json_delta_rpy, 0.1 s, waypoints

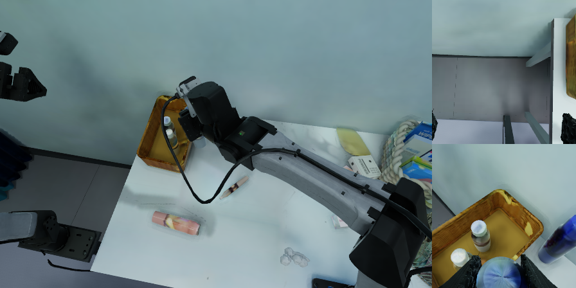R 350 86 230, 61 60 -52, 72 -69 5, 32. L 275 446 322, 49 1 -87, 2 -100 1, 94. Camera -5 -52 710, 49 9 -87, 18 -98 0

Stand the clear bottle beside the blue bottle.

{"right": {"position": {"x": 23.3, "y": -16.0, "z": 20.0}, "rotation": {"roll": 4.4, "pitch": -3.0, "yaw": 4.0}, "grip": 0.00}, "left": {"position": {"x": 0.0, "y": -0.1, "z": 0.1}}}
